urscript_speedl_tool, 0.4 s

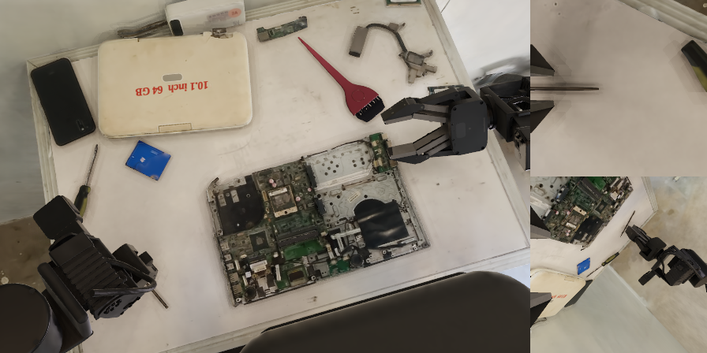R 186 604 229, -96 23 -14, -26 -69 67, 51. L -201 723 28, 0 100 1, 73 -1 68, 24. Camera 755, 0 96 27, 100 0 0

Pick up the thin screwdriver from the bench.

speedl(in_tool([0.000, 0.000, 0.000, 0.00, 0.00, 0.00]), a=5) # right
rq_move(130) # right
speedl(in_tool([0.004, -0.001, 0.020, -0.01, 0.01, 0.00]), a=5) # left
rq_move(213) # left
